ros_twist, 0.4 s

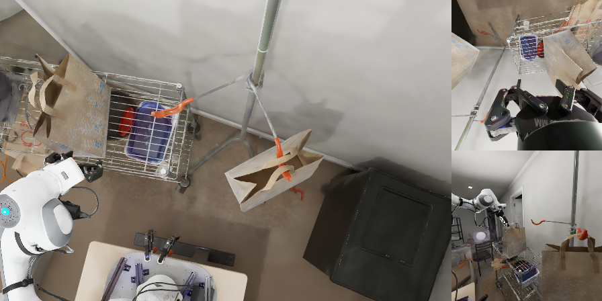R 454 249 418, 45 -3 -89, 10 100 2, 87. Camera 417 -183 1469, 14 3 -99, 21 -98 0

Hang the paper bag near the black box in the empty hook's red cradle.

twist: {linear: {x: -0.016, y: -0.115, z: 0.004}, angular: {x: 0.00, y: 0.03, z: -0.13}}
gripper: {position: 0.087}
